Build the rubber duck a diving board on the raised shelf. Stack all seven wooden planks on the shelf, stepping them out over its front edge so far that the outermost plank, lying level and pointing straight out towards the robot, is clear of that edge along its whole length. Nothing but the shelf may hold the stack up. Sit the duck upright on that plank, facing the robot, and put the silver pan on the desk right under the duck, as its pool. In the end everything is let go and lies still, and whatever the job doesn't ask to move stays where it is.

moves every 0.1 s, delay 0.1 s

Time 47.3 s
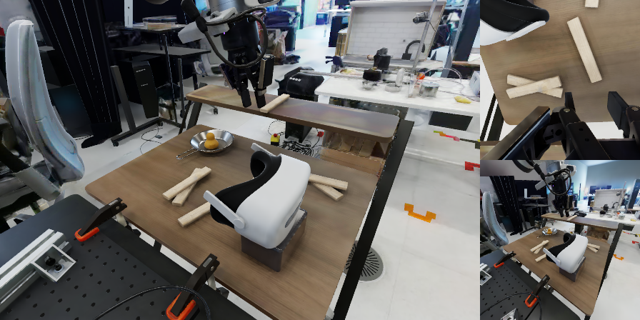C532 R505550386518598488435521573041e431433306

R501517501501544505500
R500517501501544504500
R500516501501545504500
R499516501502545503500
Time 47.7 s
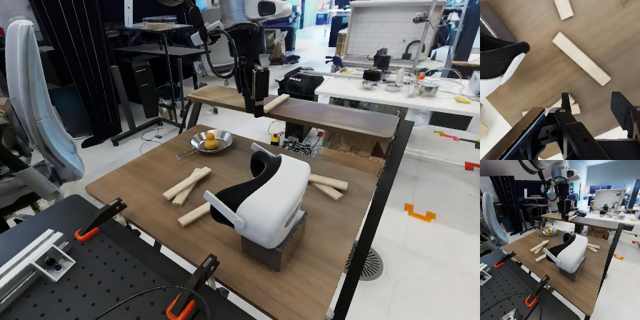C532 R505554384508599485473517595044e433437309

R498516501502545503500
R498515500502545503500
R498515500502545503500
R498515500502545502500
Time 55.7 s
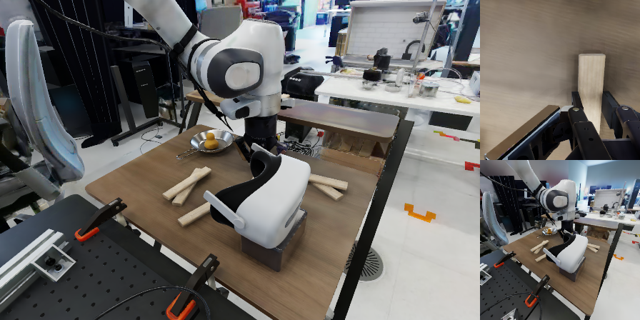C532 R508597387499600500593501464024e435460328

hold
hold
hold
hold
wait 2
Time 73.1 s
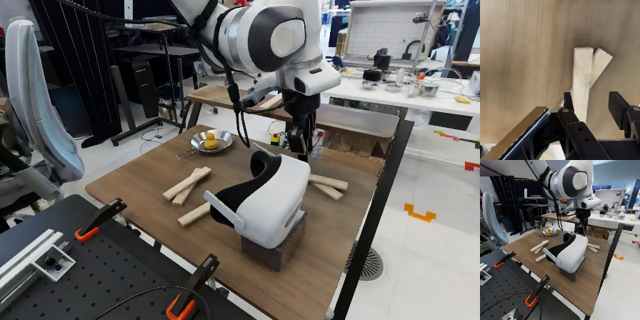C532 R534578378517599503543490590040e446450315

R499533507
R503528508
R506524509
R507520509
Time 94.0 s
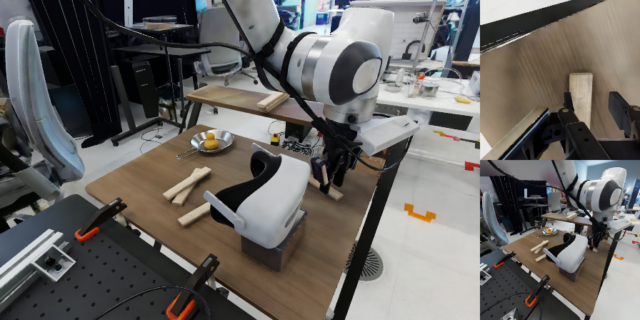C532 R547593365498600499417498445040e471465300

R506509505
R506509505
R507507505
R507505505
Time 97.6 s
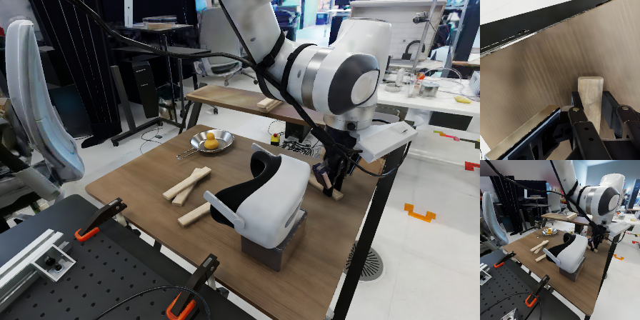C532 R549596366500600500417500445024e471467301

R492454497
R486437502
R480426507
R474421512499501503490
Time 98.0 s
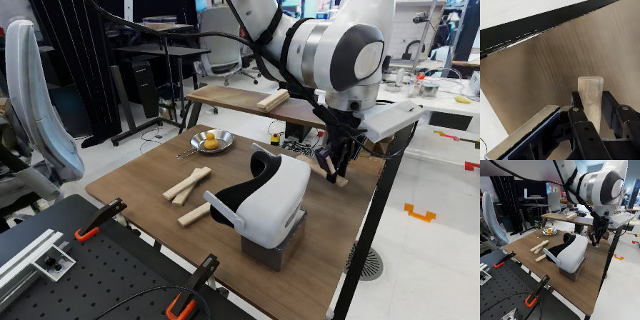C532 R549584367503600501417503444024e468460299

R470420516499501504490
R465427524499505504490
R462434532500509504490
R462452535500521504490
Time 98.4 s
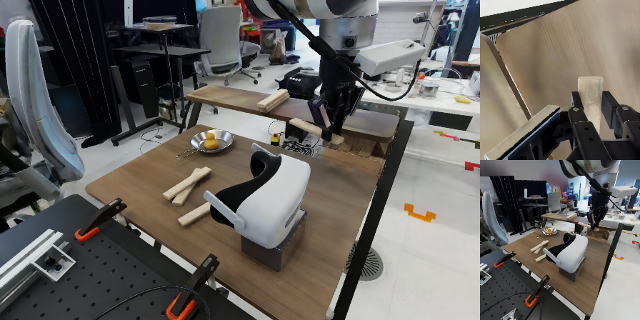C532 R544560373503600500417503445024e461448298

R464467536501532504490
R469482536501539504490
R473490536500542503490
R476494538500543503490
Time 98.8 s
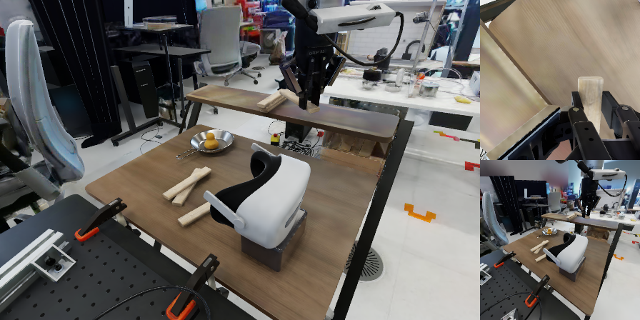C532 R533549384502600501404503471024e454444301

R476495540500544503490
R478497542500543503490
R479499542500542503490
R483501539500539503490
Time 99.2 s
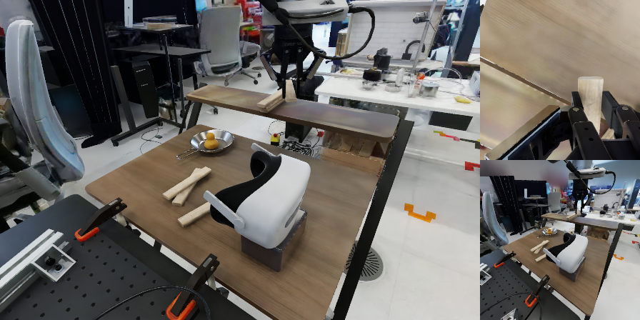C532 R525547394503600500401503514024e450444306

R485502537500535503490
R489503531500529504490
R491503527500523504490
R495504521500516503490
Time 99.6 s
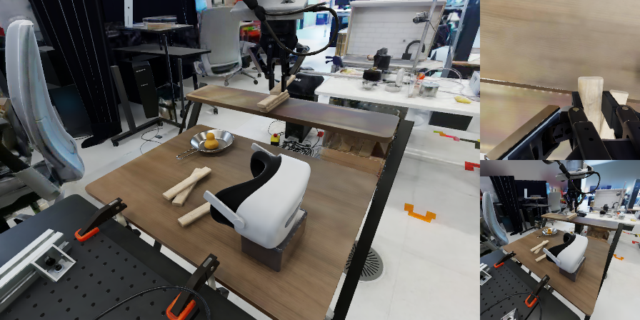C532 R519546403503600500411502545024e447446310

R497504517500511503490
R498504512499507503490
R499504509499505504490
R499504507499503504490
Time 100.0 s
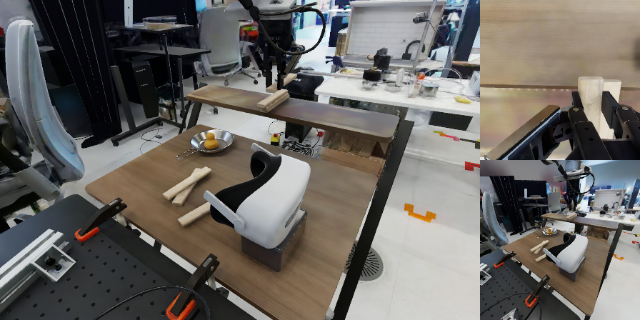C532 R518546406503600501416502554024e447448312

R499504507499502503490
R499504507499502503490
R499504507499502503490
R500503508
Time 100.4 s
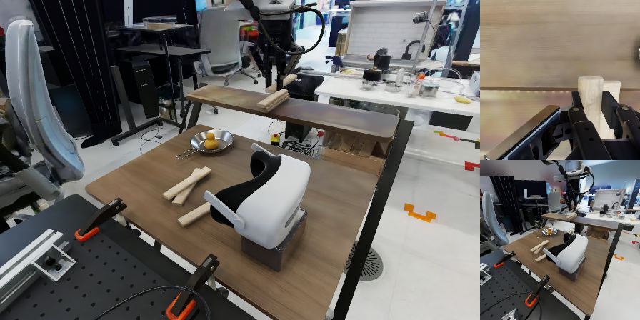C532 R517546406501600499417501555024e447449313

R503500508
R503497506
R503495503
R501496501
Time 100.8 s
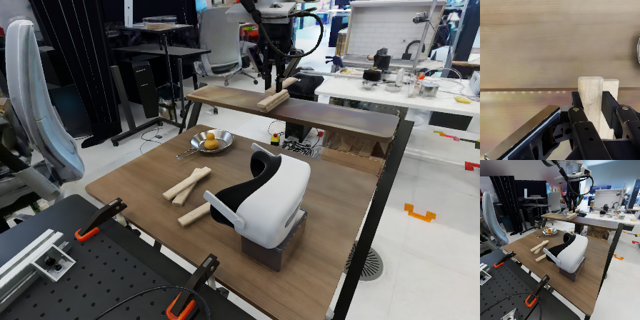C532 R518548408500600499417500556024e448451315

R500497500
hold
R499500498
R499500498
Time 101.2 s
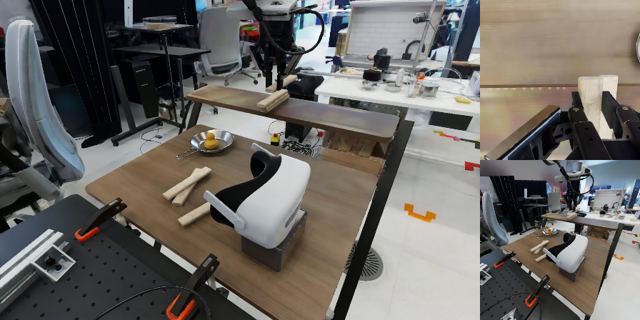C532 R518547408500600499417500556024e448452315

R499501498
R499501498
R499500498
R499500498
R499500498
R499501498
R499501498
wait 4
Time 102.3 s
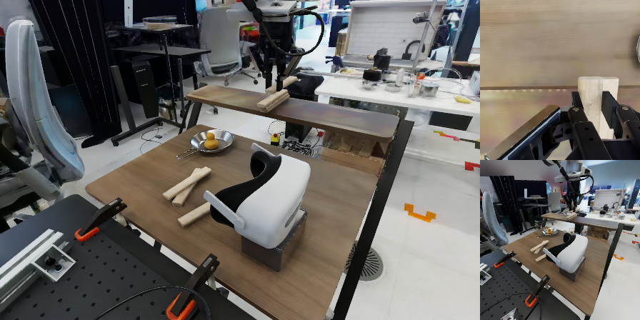C532 R518547408500600499417500556024e448452315

hold
R496500503
R492502507
R488507511
R486510514
R487512515
R492511513
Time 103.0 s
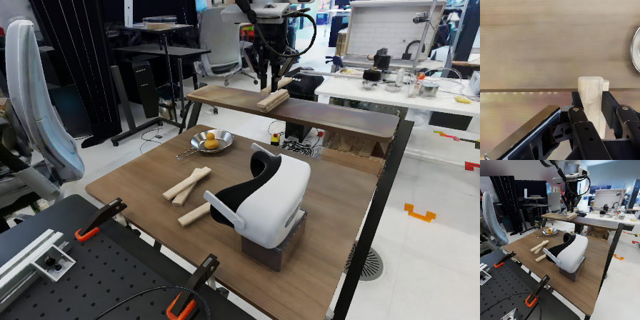C532 R514548410499600498417500556024e447452316

R496513511
R500514510
R501514509
R501515509
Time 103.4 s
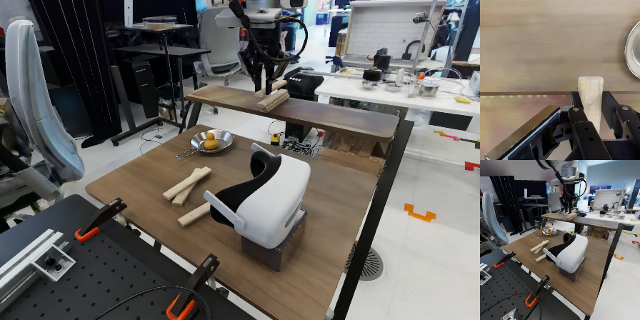C532 R511550411499600498417500556024e446452317

R501513509
R502512508
R502511508
R503509507
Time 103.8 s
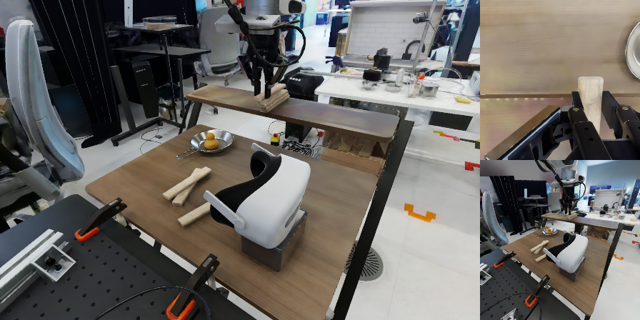C532 R511553412499600498417500556024e447453317

R503508507
R503506507
R503506507
R503505507
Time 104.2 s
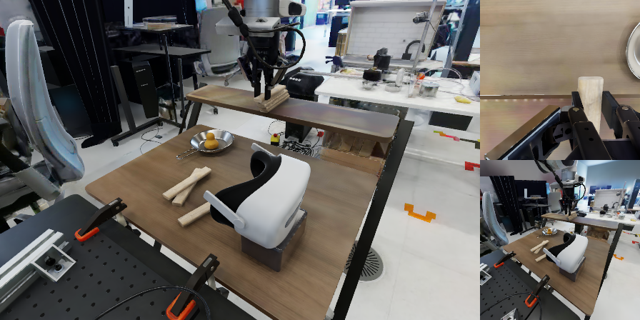C532 R511554412499600498417500556024e447454317

R503505507
R502505506
R502504505
R502502504
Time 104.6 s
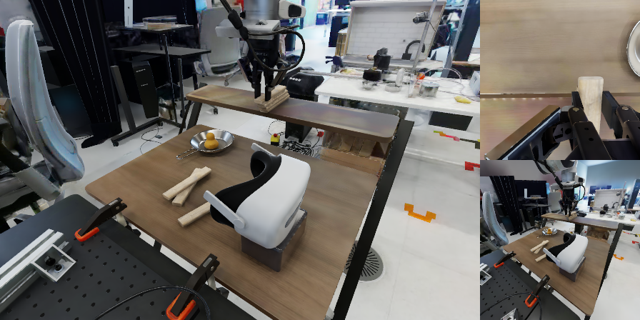C532 R511555413500600499417500556024e447454318

R502500503
R502498502
R502498502
R501499501
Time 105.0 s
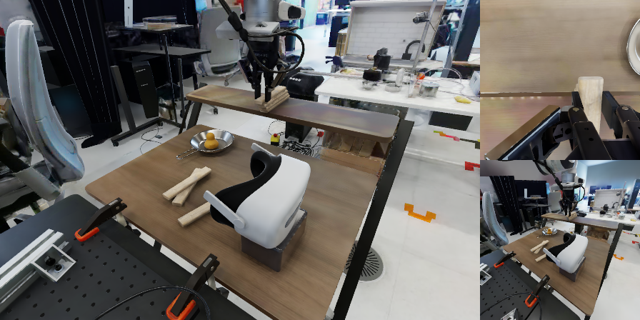C532 R511555413500600500417500556024e447455318

hold
hold
R500500498
R500500498
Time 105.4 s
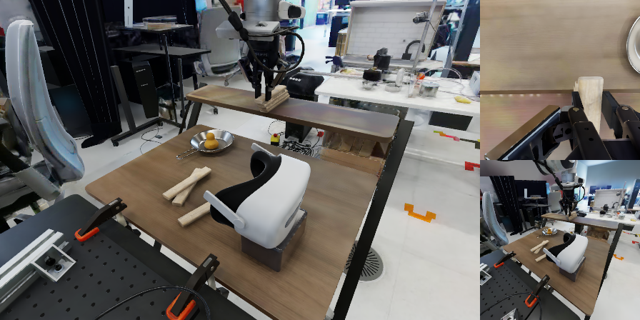C532 R512555414500600500417500556024e447455318

R500499498
hold
hold
hold
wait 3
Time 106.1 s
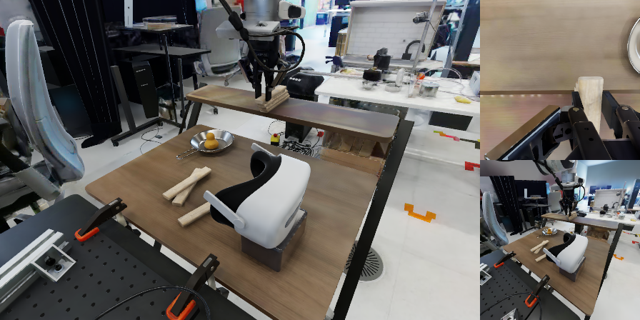C532 R512555414500600499417500556024e447455318

hold
hold
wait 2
R500500500501500500524
R500500500501500500524
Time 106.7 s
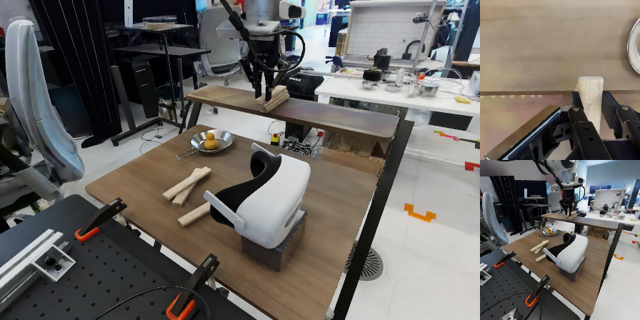C532 R512555413500600499417500556024e447455318

R500500500500500500524
R500500500500500500523
R499500500500500500514
R499500500500500500505
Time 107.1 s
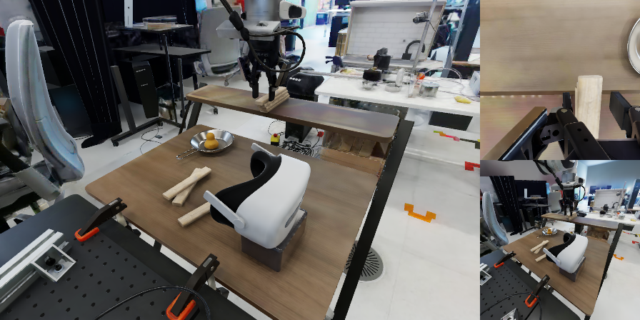C532 R512555413500600499417500556045e447455318

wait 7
R499491499
R498482498
R483476480500502500500
R467473462500504500500
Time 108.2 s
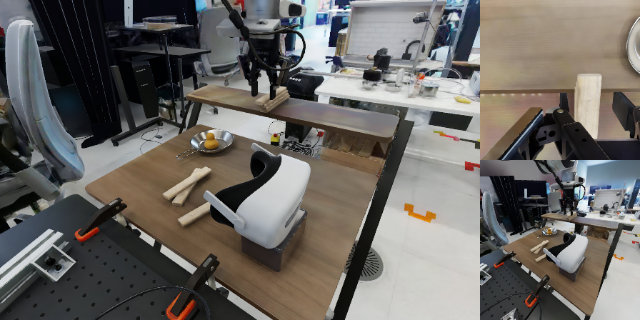C532 R512554414500600500417500556047e447453317

R450482441500508501500
R439492428500510500500
R436508418501512500500
R437521414501513500500
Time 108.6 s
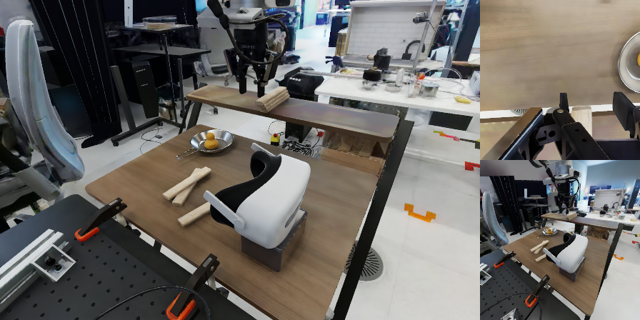C532 R502549402500600499421501562047e441441309

R442534413502514500500
R448540415502515500500
R456544419502512500500
R461545424503509500500
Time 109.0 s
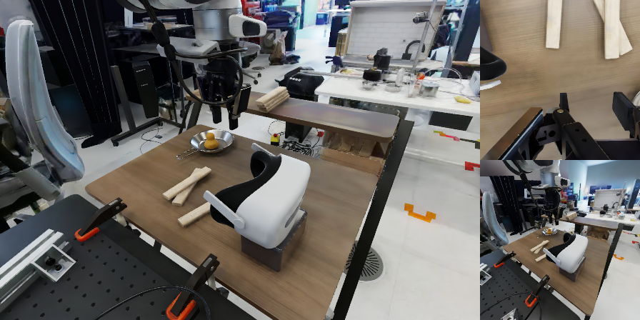C532 R487561379499600497429501571047e433430299

R468540434503506499500
R472535442503504499500
R479526455503503499500
R485518465503502499500
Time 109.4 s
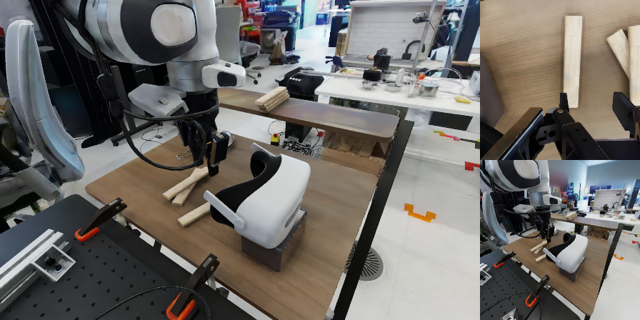C532 R477576360499600497433501574047e431427295

R492508477503502499500
R496502485503502499500
R500497491503501499500
R502494495503501499500
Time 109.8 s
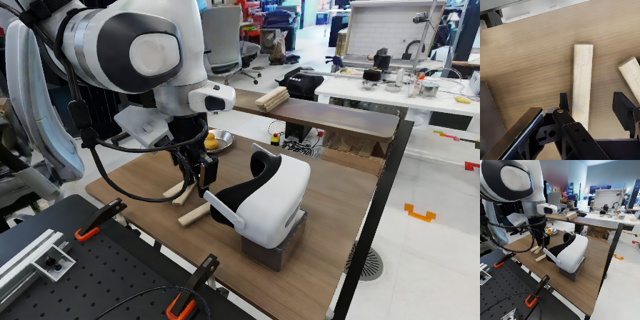C532 R473581353499600498433501574047e431427295

R503493496
R503493497
R503494497
R503495496
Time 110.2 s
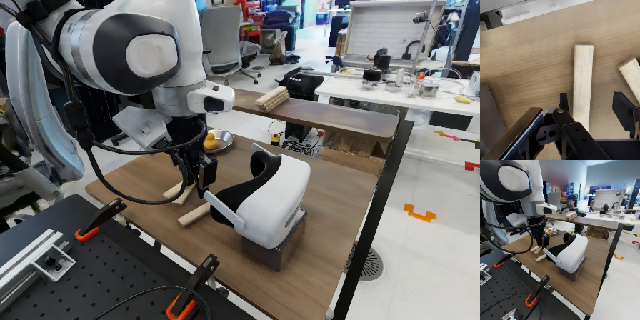C532 R473581353499600499434501575047e431427295

R502496497
R501498498
hold
hold
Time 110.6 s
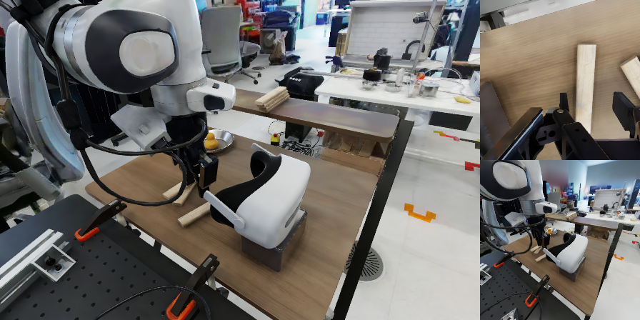C532 R474579352500600500434500575047e430426293

hold
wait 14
R499508502
R498515502
R497524502
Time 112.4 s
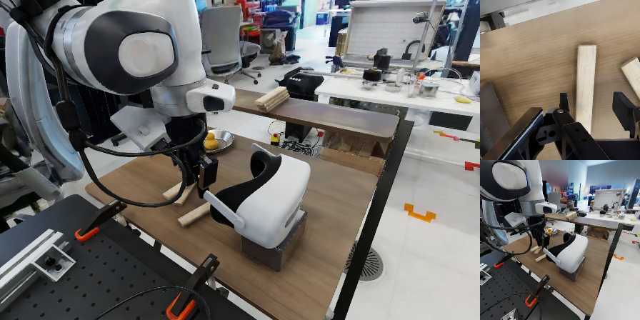C532 R474580352500600500434500575047e430426294

R496529502
R496529503
R497523504
R498518505
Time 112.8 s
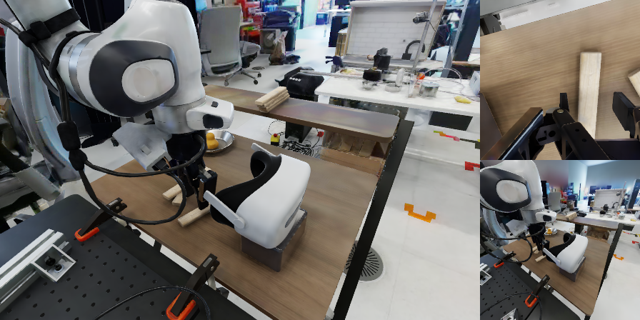C532 R473588351500600500434500575047e433429298

R499514506
R499512506
R499511505
R499511505
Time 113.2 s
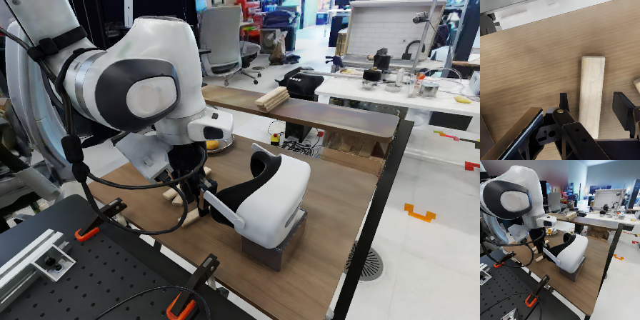C532 R472592351500600500433500575047e436432301

R500509505
R500508505
R500508505
R499506505
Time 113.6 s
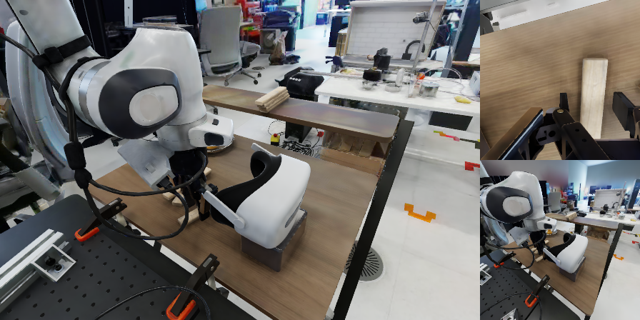C532 R472595351500600500433500575047e437434303

R499504504
R499502504
R499501504
R499500505
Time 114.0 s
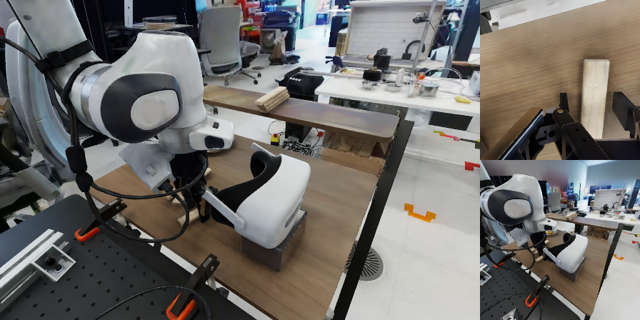C532 R472596351500600500433500575047e438435304

R499500504
R499500504
R499501502
hold
hold
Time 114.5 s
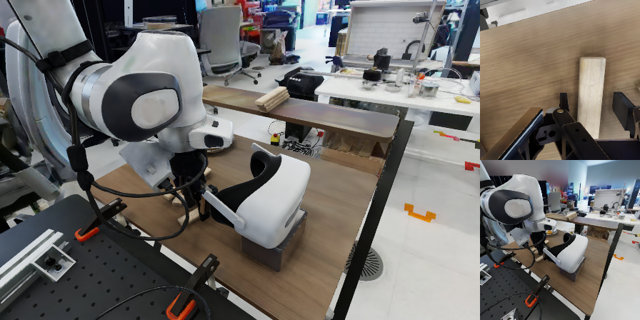C532 R472596352500600500434500575047e437435304

hold
hold
hold
R501499500500501500460
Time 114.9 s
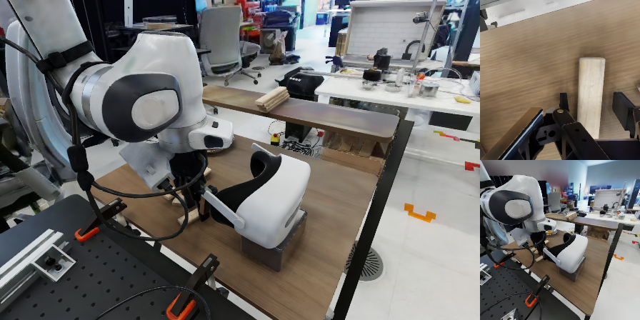C532 R472596352500600500434500575047e437435304

R501499500500501500460
R501499500500500500460
R500500499500500500465
R500500499499500500474
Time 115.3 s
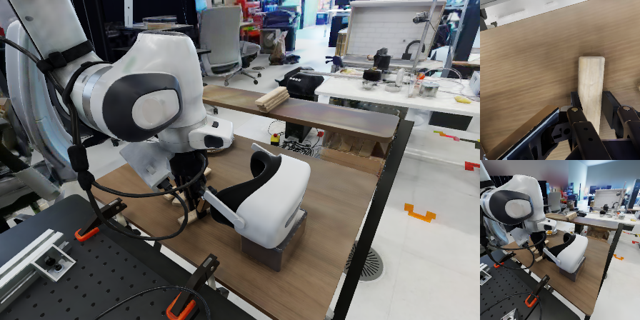C532 R472596352500600500434500575025e437435304

R500500499499500500476
R500500499499500500476
R500500499499500500476
hold
hold
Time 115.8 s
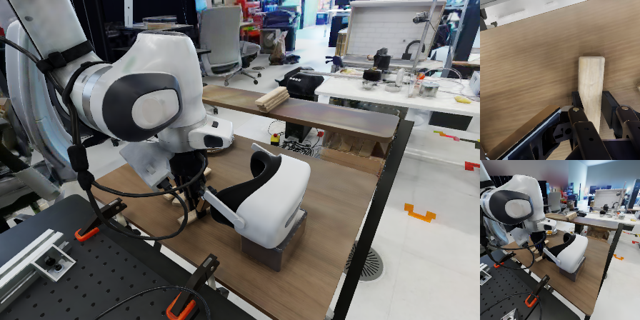C532 R472596352500600500434500575023e437435305

hold
hold
hold
hold
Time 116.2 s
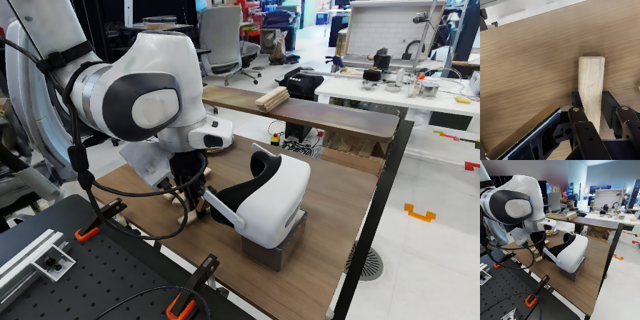C532 R472596352500600500434500576023e437435305

hold
hold
hold
R500491499
R500482499
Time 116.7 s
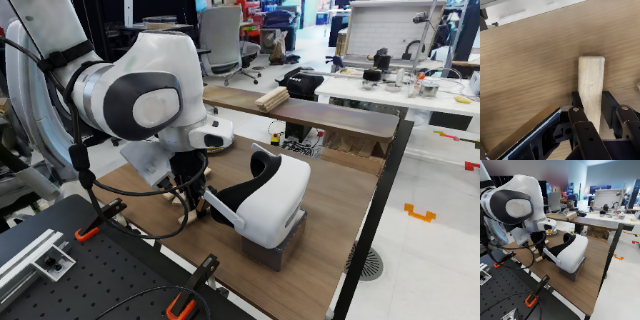C532 R472596352500600500434500576023e437435304

R507460507
R514439516
R524424528
R530417536
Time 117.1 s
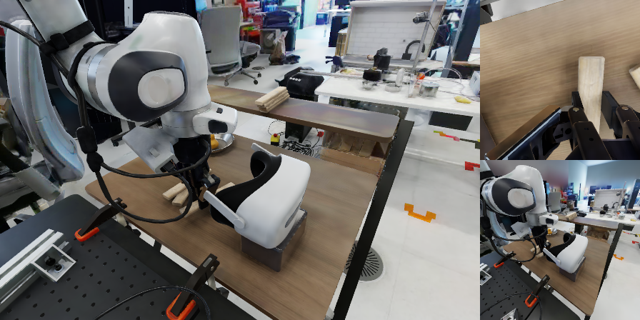C532 R475588355499600498435501576023e435432301

R533418539502498499490
R534422540501497499490
R537430542501493500490
R541437545501490500490
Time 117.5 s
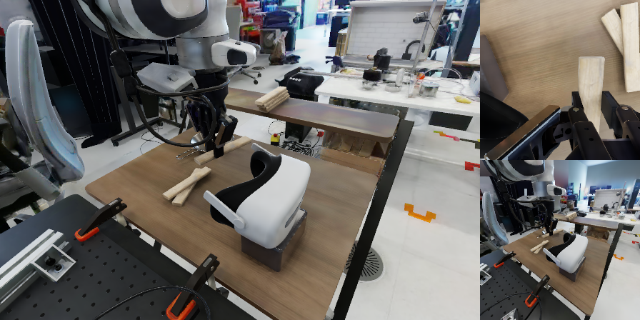C532 R484564368500600499435500576023e430426294

R548448551501488500490
R553457556500487500490
R557474562500487500490
R561488566500486500490
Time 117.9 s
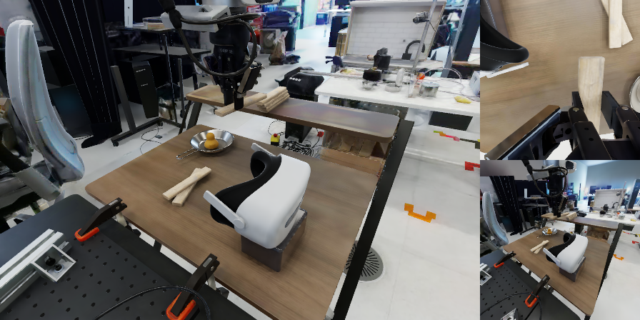C532 R497543384500600500427500568023e432429297

R559501564500487501490
R556508560500488501490
R547511551500490501490
R540510543500492500490
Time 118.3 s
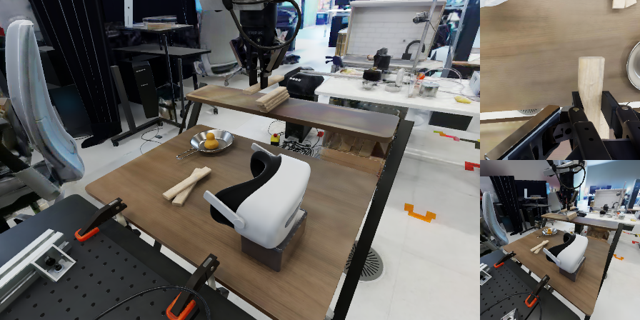C532 R510542400500600499421500561023e441440308

R530507531501494500490
R522504522501495500490
R516502514502496501490
R511500509502497501490
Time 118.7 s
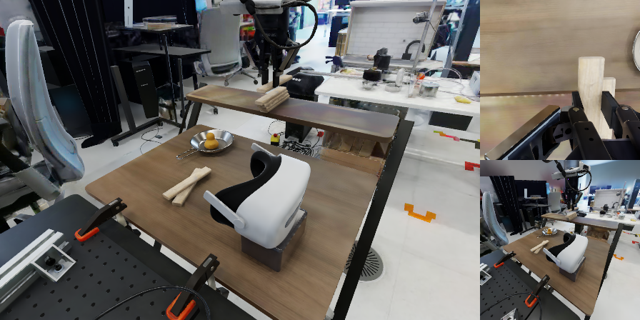C532 R516544406500600498419501558023e445448314

R509500505502497501490
R507500504502497501490
R506501503502497501490
R506501503502497501490
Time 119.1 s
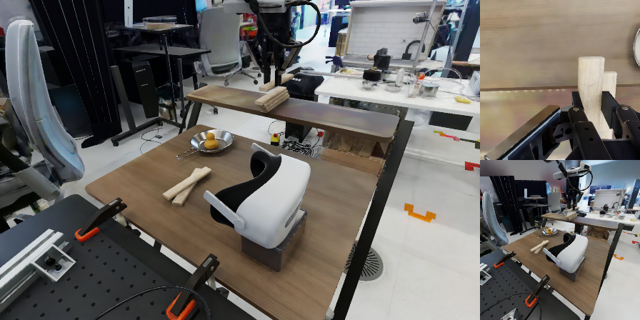C532 R517544407500600499418501558023e446450315

R506502502
R504501501
R502501501
hold
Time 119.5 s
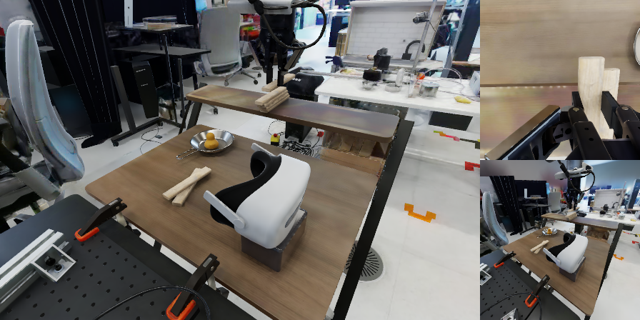C532 R518544408499600500417499556023e448451314

hold
hold
hold
hold
